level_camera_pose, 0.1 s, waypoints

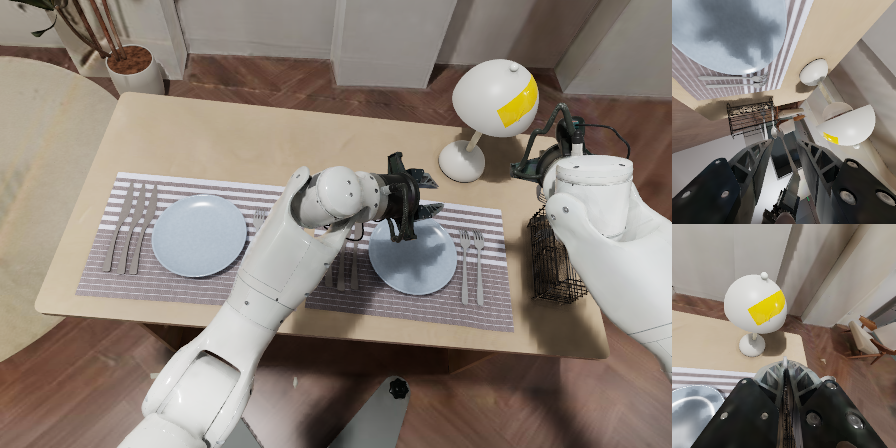R 418 542 447, 33 58 74, 93 -35 -13, 4. L 239 622 405, 83 44 35, -20 -36 91, 28. Camera 849, 8 88 48, 100 -9 0
R605635362533558574593465487004 L560656351583544535480464591028

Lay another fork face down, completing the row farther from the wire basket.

R594639358519556580597476494000 L560656351583544535482463591028
